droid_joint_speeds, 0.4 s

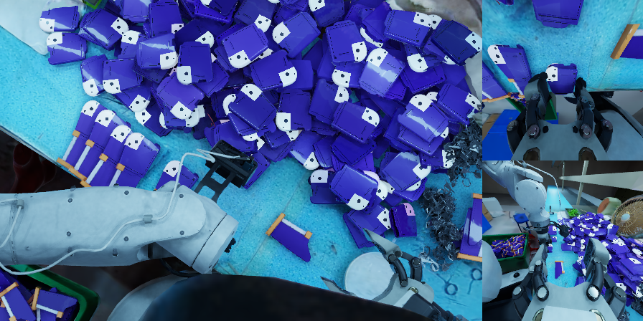R joints -34 -8 -24 -125 -57 11 -41, 237 -103 221, 48 88 -1, 87 -48 12, 74. L joints 46 -57 -9 -110 40 54 -73, 247 88 24, 8 -3 -100, -36 -93 0, 48. Camera 189 21 1050, 17 4 -99, 21 -98 0

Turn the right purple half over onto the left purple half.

[0.00, 0.00, 0.00, 0.00, 0.00, 0.00, 0.00, 0.37, 0.03, -0.01, 0.00, 0.04, 0.00, -0.03, 0.04, 0.70]
